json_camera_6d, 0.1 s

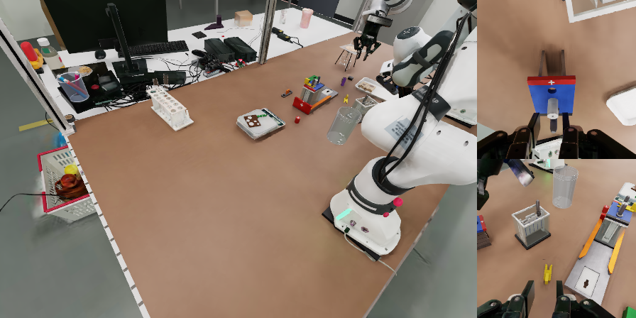R 654 -539 1177, -31 95 3, -95 -31 8, 30. L 785 -287 1055, 49 48 73, -22 -74 63, 30. Camera 672, 8 -66 -75
{"right": {"position": [0.654, -0.539, 1.177], "rotation": [-0.085, 0.001, -0.996, -0.946, -0.314, 0.081], "gripper": 0.030}, "left": {"position": [0.785, -0.287, 1.055], "rotation": [-0.845, 0.469, 0.256, -0.221, -0.743, 0.632], "gripper": 0.030}}

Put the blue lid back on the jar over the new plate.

{"right": {"position": [0.654, -0.539, 1.177], "rotation": [-0.086, 0.002, -0.996, -0.946, -0.315, 0.081], "gripper": 0.031}, "left": {"position": [0.800, -0.280, 1.074], "rotation": [-0.843, 0.471, 0.262, -0.220, -0.745, 0.630], "gripper": 0.031}}
